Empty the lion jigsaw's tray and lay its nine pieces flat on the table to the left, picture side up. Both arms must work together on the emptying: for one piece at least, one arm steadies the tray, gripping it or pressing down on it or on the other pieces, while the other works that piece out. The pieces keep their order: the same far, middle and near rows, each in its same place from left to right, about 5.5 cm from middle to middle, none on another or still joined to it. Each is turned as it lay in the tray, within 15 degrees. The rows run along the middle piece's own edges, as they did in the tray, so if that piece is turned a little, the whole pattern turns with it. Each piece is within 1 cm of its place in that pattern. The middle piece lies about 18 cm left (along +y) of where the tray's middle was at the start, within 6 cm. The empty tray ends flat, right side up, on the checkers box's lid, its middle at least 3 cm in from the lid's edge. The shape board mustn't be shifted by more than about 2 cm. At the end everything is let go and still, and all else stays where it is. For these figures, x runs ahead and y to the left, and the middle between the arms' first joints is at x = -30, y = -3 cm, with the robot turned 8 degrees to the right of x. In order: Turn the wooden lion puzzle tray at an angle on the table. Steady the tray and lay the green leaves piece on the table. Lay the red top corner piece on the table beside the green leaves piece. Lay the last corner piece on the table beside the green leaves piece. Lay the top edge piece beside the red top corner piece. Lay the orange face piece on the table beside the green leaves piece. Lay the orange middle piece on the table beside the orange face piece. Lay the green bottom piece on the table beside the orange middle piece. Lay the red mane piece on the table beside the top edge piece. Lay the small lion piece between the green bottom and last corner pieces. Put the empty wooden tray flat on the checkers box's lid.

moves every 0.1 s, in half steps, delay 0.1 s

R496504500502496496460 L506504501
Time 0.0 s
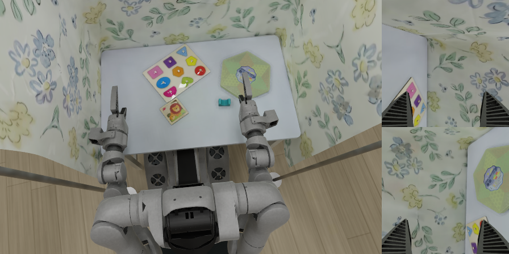C573 R551746371494532595502595468119e534759218 L424749359492533594493406532119e447760203

R492510499505492494460 L512508501
R484526498507482487460e586494458 L526522503e476490480
R478534498512472481460e607492454 L538532506e468486475
R470550495515464473460 L548546505498502502500
R460558494517458468460 L556550505498502504500
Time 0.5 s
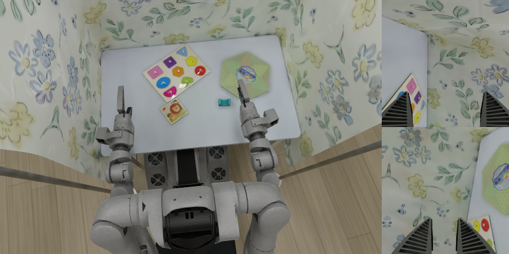C573 R547750372480522595519596481027e551758213 L432752360493531595494405531119e444758200

R454566494522450464474 L566558506495506514500
R450570493524444460494 L570562507492512521500e466502499
R448576495526440456500 L577566510491520531500e445510509
R448574497531436455500 L579564512492524539500
R460558498524448464500 L583564514491530547500
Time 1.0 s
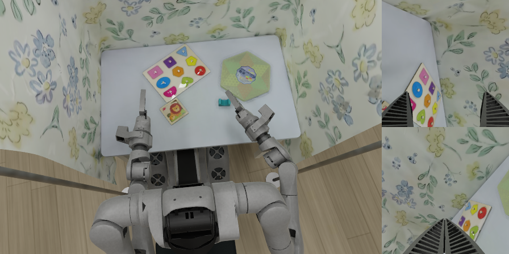C573 R536764371446515583549586517000e574758218 L448766362496536593514408536119e440758200

R472542501519462472500 L585566514491534553500
R470536501516466475500 L581566514490538557500
R474534501516466477500 L575566511488538559500
R476534504518466476500 L567564513488540563500
R476534504518466476500 L559560512488540563500
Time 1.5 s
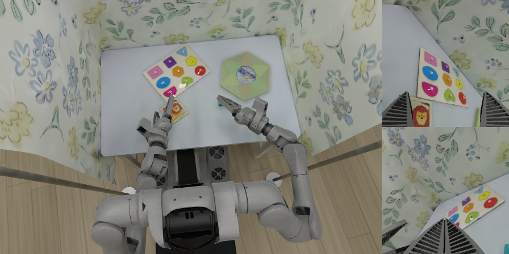C573 R527776370422519560556565552000e592757236 L469784365506546588569435530119e428764214

R476532504518466476500 L545556512490538561500e482524577
R477530506518468476500 L535552511492538560500e497520572
R469542505525456468500 L524548506491534553500
R459556504532442459500 L512544505491532551500
R464550515536442457500 L499536506494526544500
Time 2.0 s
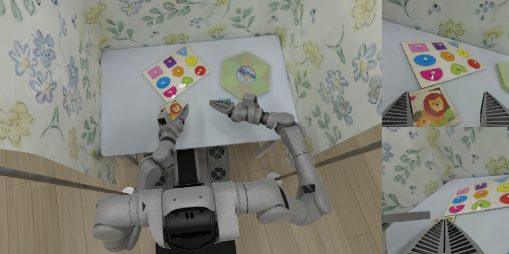C573 R518788367412530536546543578000e600754253 L478797366507557582596475509119e423769230

R468540521536444459500 L495528508494522538500e508508541
R472532521532450465500 L493520505495514528500e522508520
R473524526531456469500 L504514500496510516500
R476518522526464476500 L502506500499506506500
R476514518520468480500e489480571
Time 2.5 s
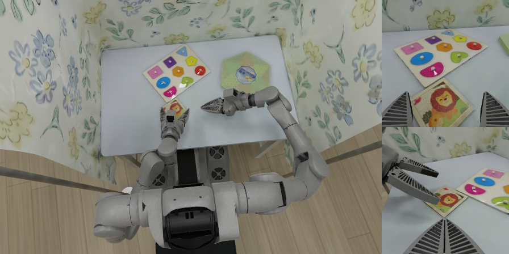C573 R508803367417556504510508599000e600750280 L478803367505561579600499495119e424770239

R483510512513478485500e499476552 Le517504494
R494498520513486489500 Le521504492
R499498512507494495500
R500498504
hold
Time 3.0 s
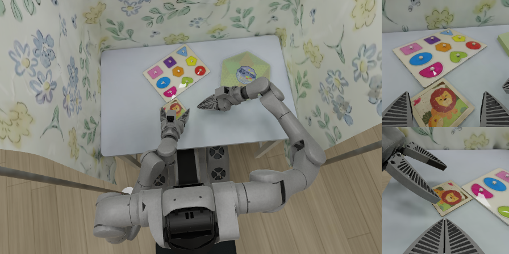C573 R506804369421562499499500600000e599748289 L478803367505561579600499494119e424770238

hold
hold
hold
hold
hold
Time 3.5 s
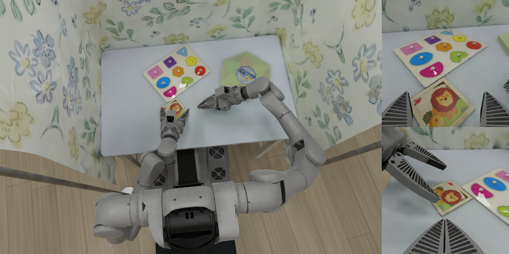C573 R506804369421562499499501600000e599748289 L478803367505561579600499494119e425770238

hold
R494506499 L494504501498498498460
R488510499 L488508503498498496460
R476512498 L482512504499500490460
R468512497e499496506 L473514507499502486460
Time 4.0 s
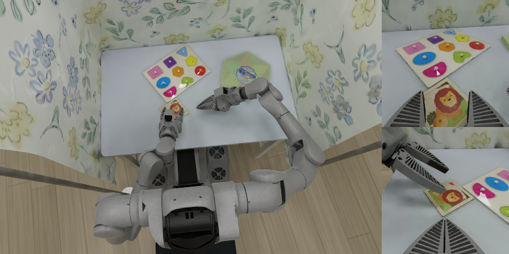C573 R504806368422562498498501600000e598748289 L475803368505562579600497496071e424770237

R460512496e499496510 L465518509500500484461
R460506502 L463518508498500484485
R460510500 L465524507498500484500
R460516496 L469524507500500484500
R470516497 L478528502499500488500
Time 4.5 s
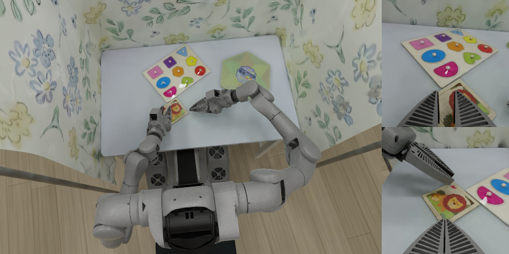C573 R494810367422562498498501600000e596749290 L464808371514560578598483496026e416767231

R478518500 L484528500499500492500
R490512501 L496518500
R496502502e506494503 L500508500
Re508492503 L504502500e491498505
R501494506 L504502500
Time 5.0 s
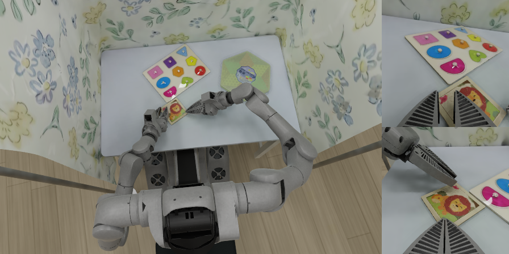C573 R491813366422562498498501600000e594751291 L462811371516560578598480496026e413765229

R500496504
L506500501
L506498501
hold
hold
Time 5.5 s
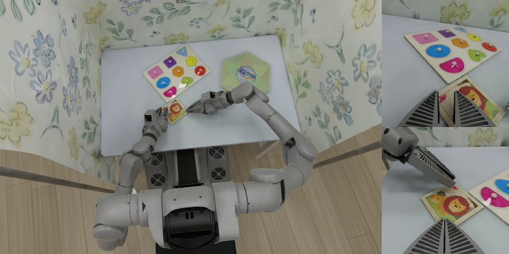C573 R491813367422562498498501600000e594750291 L462811371516560578598479496026e412765229

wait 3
R502502500 L500504500
R502506500500500502500 L500508502500502500500
R500508500 L500510502
R498510498 L498508502
R499512494 L498506500
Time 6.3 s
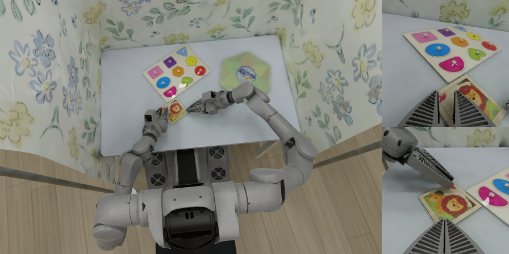C573 R491813368421561499499500600000e594751291 L463813371517560578598479495026e411765229

R499512494 L498506500
R501510494 L498506500
R501508494 L498504498
R501506494
R500506496
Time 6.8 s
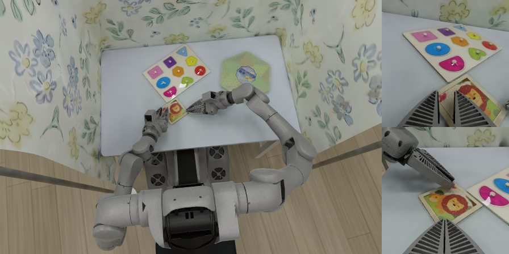C573 R491814368421561499499501600000e593751291 L463814371517560578598478495026e411765229

R500506496
R500504496
R500502498
hold
R500504498 L500502500
R500506498 L500506500
R500504500 L500504500
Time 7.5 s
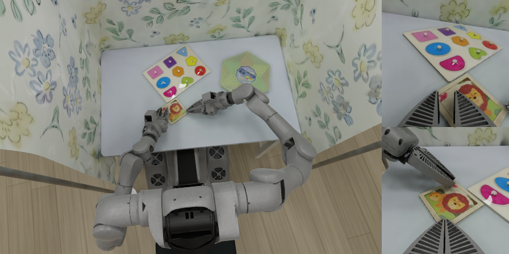C573 R491815367421561499499501600000e593751291 L462814371517560578598479495026e411765229

L498504500
L500504498
L500504498
L500504500
L500504500
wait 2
R500502500 L500498498
R498504500 L500494498
L496494496
L492492495
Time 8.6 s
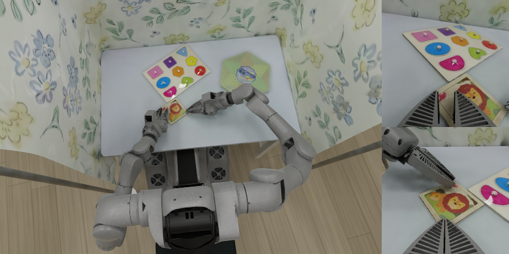C573 R491815367421561498498501600000e593751291 L462814371517560578598479495026e411765229

L487496491
L485500488
L493504491
L498504498
Re510492503 L502504502
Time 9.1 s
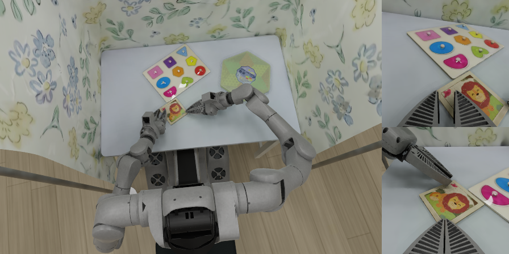C573 R491815367421561498498501600000e593751291 L460814369517560578598479495026e410764227

Re510490503 L504504502
R506502503 L506500505
R506502503 L505498509
R505504488 L507498507
R504504476 L508496505
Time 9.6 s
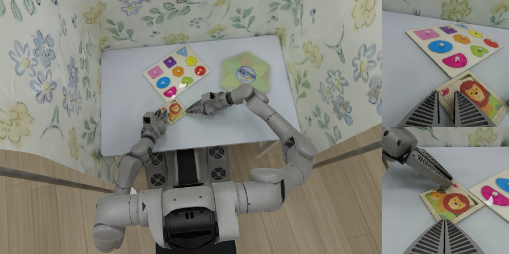C573 R491815367421561499498500600000e595750291 L461815369517560578598479495026e410764227

R505504474 L506496503
R505504474 L508498503
R505504472 L510498503
R504504478 L508496503
R504504476 L508496505
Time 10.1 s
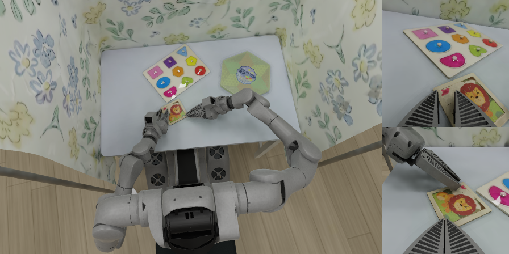C573 R491815361421561499498500600000e598749287 L463815369517561578598479495026e411764228

R505504472 L512496505
R506504480 L508496505
R506504482 L509498507
R504504478 L513498509
R504504482 L509498507
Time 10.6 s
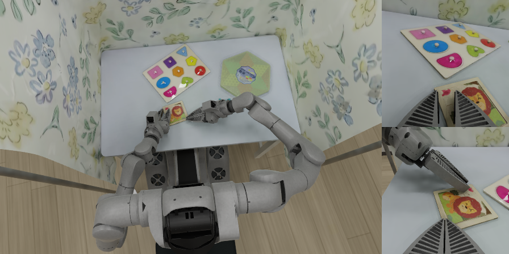C573 R491815357421561499498500600000e600748285 L465815370517560578598479495026e412765229

R504504484 L511498507
R506504482 L515498508
R505504486 L511496507
R505504488 L511498507
R503504488 L513498509
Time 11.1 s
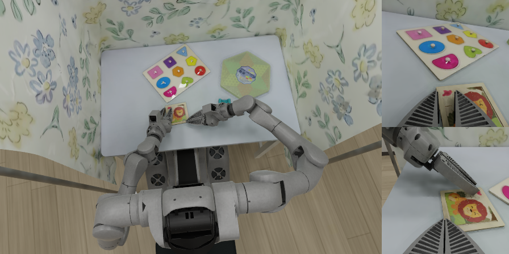C573 R491815354421561499498500600000e602747282 L467815371517560578598479495026e414766231

R503504488 L515498510
R503504492 L509498507
R505504494 L509498507
R504504496 L509498509
R504504496 L511498509
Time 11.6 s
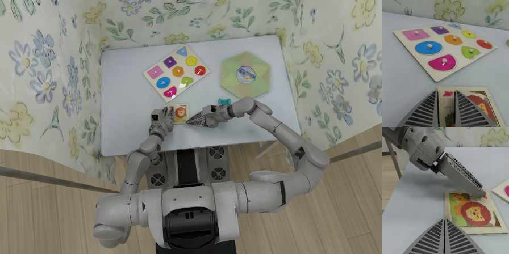C573 R491815352421561499498500600000e603747281 L470815373517560578598479495027e415767232

R504504496 L509498507
R504504496 L509498507
R502504496 L509498507
R502504498 L506498505
R504504498 L504498502
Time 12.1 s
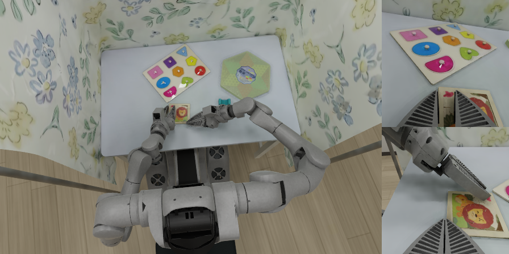C573 R491815351421561499498500600000e604747281 L471815374517560578598479495027e416768234

R504500498 L502496502
R504494498 L500492502
R504488500 L498482502
R502484502 L498476504
R500486502 L498482504
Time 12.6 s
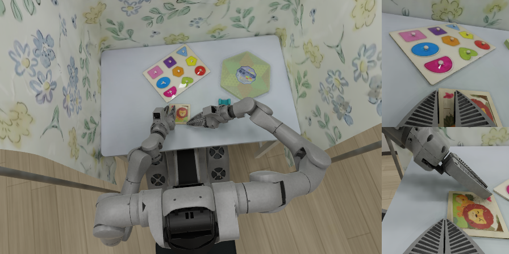C573 R492814351421561498498501600000e604746281 L471813374517561578598479495027e416768235

R500490504 L500490504
R500494504 L498494502
R500494504 L498496502
R500494504 L498496502
R500494504 L498496502
R500496504
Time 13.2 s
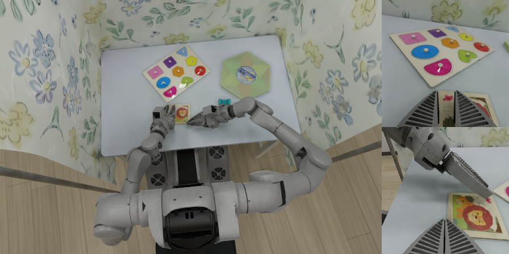C573 R492813351421561498498501600000e604746281 L471812374517560578598479495027e417768235

hold
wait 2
R501496508 L502498498
R501494514502502500500 L504494496
R503494530502504500500 L509496491500502502500
R504496539500506500500 L513498485500504504500
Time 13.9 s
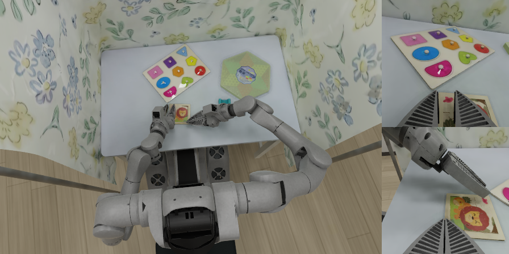C573 R492812353421561499499500600000e604746282 L471811374517560578598479495027e417768235

R506498547500506500500 L516502479500504504500
R505500549500506498500 L514504479499504506500
R503502549 L512506481499504506500
R504506543500504500500 L512508481
R503506532 L508510485
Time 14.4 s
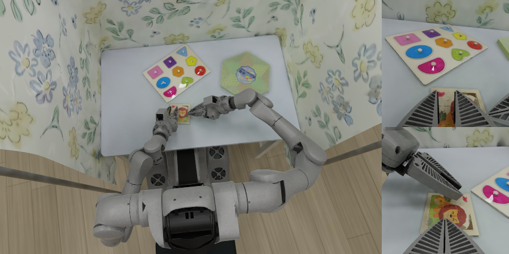C573 R493812364421561503504500600000e601747286 L475810370518561578598482492027e417768234

R502510520500502500500 L505510490500502502500
R499508508 L501506494
R500506502 L500504496
R500504498 L502504498
R500506498
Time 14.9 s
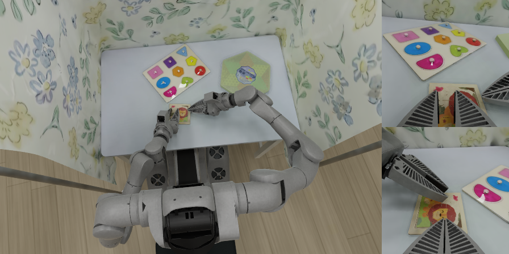C573 R494812368421561505506500600000e598748288 L476811369518561577598483491027e416767233

R500506496
R500506496
hold
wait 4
R500504500 L500502498
R502506498500500498500 L500506496500498502500
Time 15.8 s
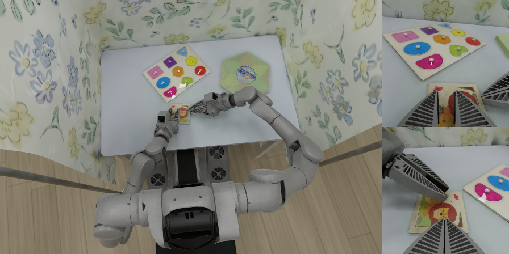C573 R494813368421561504506500600000e598748288 L476812369518561577598483491027e416767233

R500506498 L500508496
R500508500 L498508500
R500508502 L498508502
R500506502 L500508500
R500504502 L500506500
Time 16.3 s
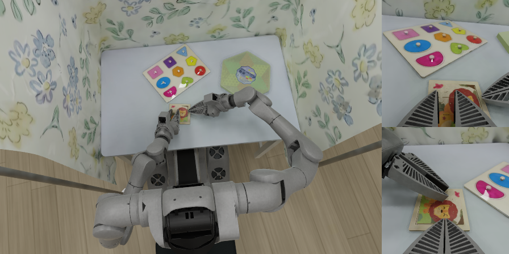C573 R494815368422562504505500600000e598749288 L476813368516561577598484492027e416768233

R500506502 L500506500
R500506500
R500508500
R500508500
R502508498
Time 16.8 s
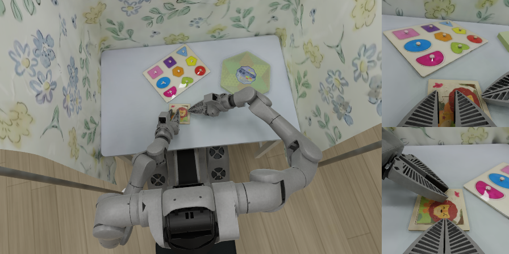C573 R493815368421561504505500600000e598749288 L476814369516561578598484492027e416767233

R502508498
R502508498
R502506498
R502506498
R502508498
R502508498
R502506498 L500502502
R502506498 L501504506
R502508498 L505502507
R502508498 L506502503
R502506498 L504500500
R502506498 L502498500
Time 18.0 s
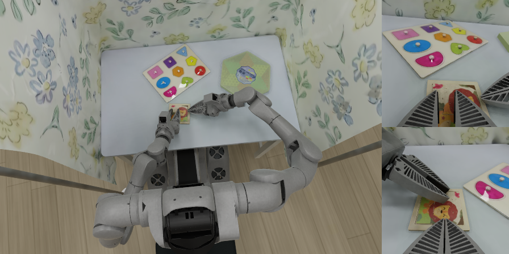C573 R493815368421561504505500600000e598749288 L476814369516561578598484492027e417768233

R502508498 L500496500
R502508498 L500494500
R502506498 L494494501
R502506498 L488494503
R502508498 L486496503
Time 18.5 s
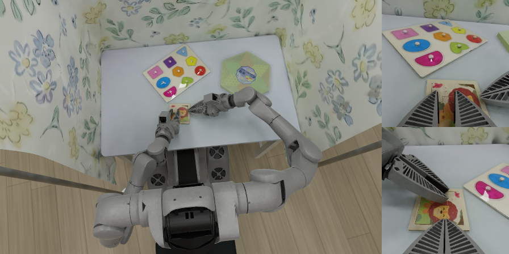C573 R493815368421561504505500600000e598749288 L476814369516561577598484492027e416768233

R502508498 L486496503
R502506498 L490498503
R504508498 L492502503
R504508498 L494502503
R502506498 L494504501
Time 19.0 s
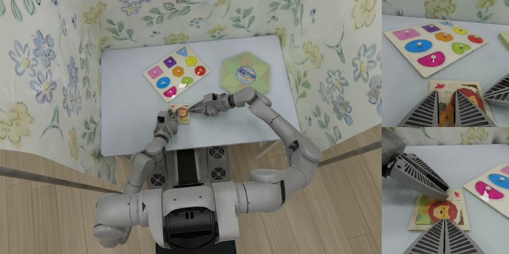C573 R493815368421561504505500600000e598749288 L475814369517561577598484491027e415767233

R502506498 L496504502
R504508498 L498504502
R504508498 L500504500
R502508498 L500504500
R502506498 L502504500
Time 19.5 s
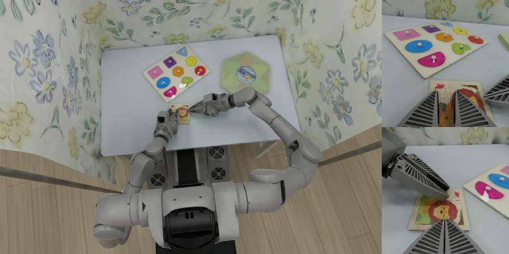C573 R493815368421561504505500600000e598749288 L475814370517561578598484491027e415767233

R504508498 L504506500
R504508498 L504506500
R502508496 L502504498
R502508496 L502504498
R502506496 L502504498
R502508496 L502504498
R502508496 L502504498
R502508496 L502504498
R502508496 L502504498
R502508496 L500502498
R502508496 L500498498
R502508496 L500496498
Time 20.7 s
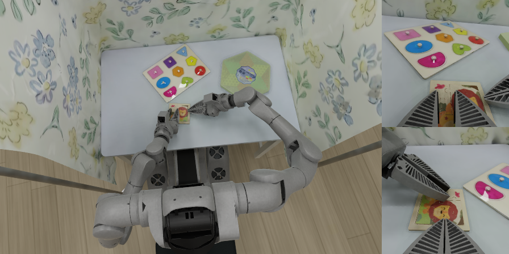C573 R493815368421561504505500600000e598749288 L475814370516561578598484492027e416767233

R502508496 L498494498
R502508496 L492494501
R502508496 L486496503
R502508496 L488496503
R502506496 L492498503
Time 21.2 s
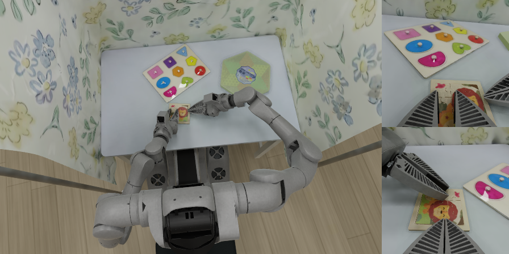C573 R493815368421561504505500600000e598749288 L474814369517561577598484491027e415767233

R502508496 L494502501
R502508496 L494502501
R502508496 L496504504
R502508496 L498504502
R502508496 L498504502
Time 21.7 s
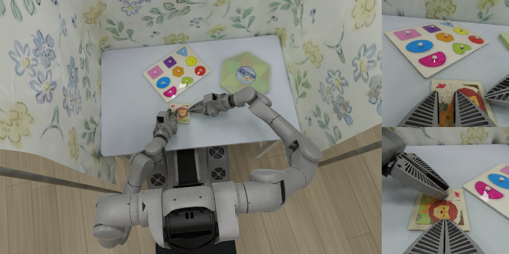C573 R493815368421561505505500600000e598749288 L474814369517561578598484491027e415767233

R502508496 L500504500
R502508496 L502504500
R502508496 L502504500
R502508496 L504506500
R502508496 L502506500
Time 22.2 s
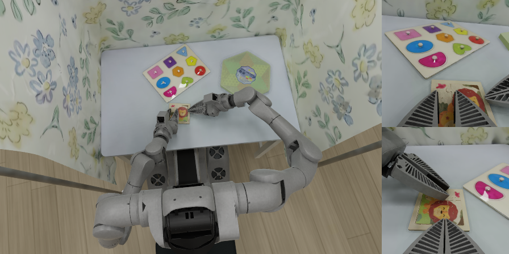C573 R493815368421561505505499600000e598749288 L475814370516560578598484492027e415767233

R502508496 L500504498
R502508496 L500504498
R502508496 L500506498
R502508496 L500506498
R502508496 L500504498
R502508496 L500504498
R502508496 L500504498
R502508496 L500502498
R502508496 L500498498
R502508496 L498496498
R502508496 L498494500
R502508496 L492494501
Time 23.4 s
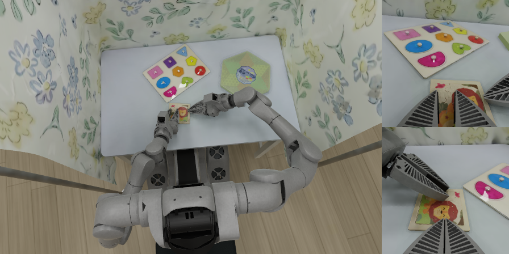C573 R493815368421561505505499600000e598749288 L475814369517561577598484491027e416767233

R502508496 L486496503
R502508496 L486496503
R502508496 L492498501
R502508496 L496502502
R502508496 L496502502
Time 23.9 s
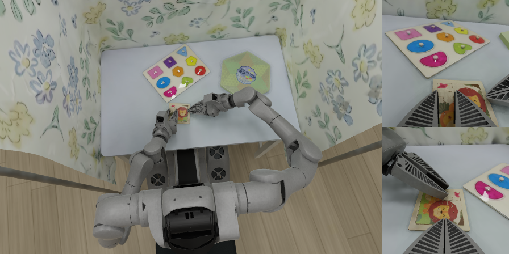C573 R493815368421561505505499600000e598749288 L474814369517561577598484491026e415767233

R502508496 L496504502
R502508496 L498504502
R502508496 L500504502
R502508496 L502504500
R502508496 L502504500
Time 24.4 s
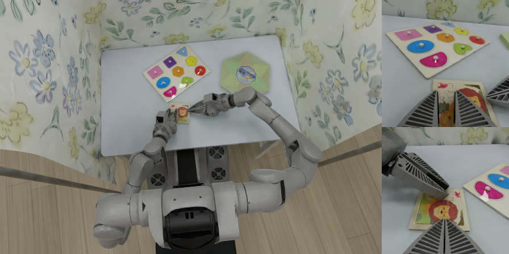C573 R493815368421561505505499600000e598749288 L474814370517561578598484491026e415767233

R502508496 L504504500
R502506496 L506506501
R502506496 L504506498
R502508496 L504506498
R502508496 L504506498
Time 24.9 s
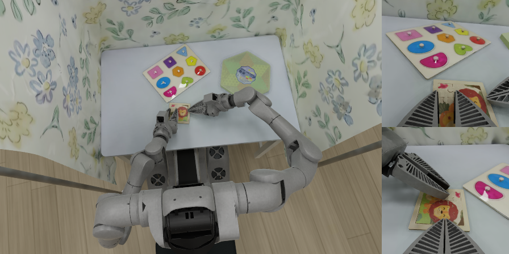C573 R493815368421561505505499600000e598749288 L474814370516560578598484492026e415767233

R502506496 L504504498
R502506496 L504504498
R502508496 L504506496
R502508496 L504506496
R502506496 L504504498
R502506496 L502500498
R502508496 L498496498
R502508496 L500488498
R502506496 L500482500
R502506496 L500484504
R502508496 L495486508
R502508496 L495488508
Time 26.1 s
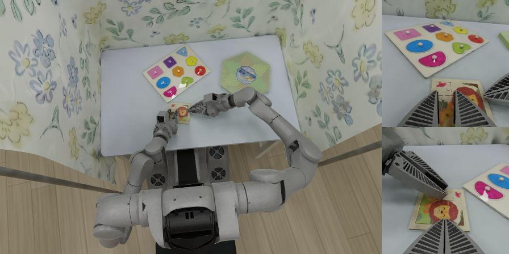C573 R493815368421561505505499600000e598749288 L474813369517562577598484491026e416767233

R502508496 L497488506
R502506496 L497490506
R502506496 L497490508
R502508496 L497492506
R502508496 L498496504
R502508496
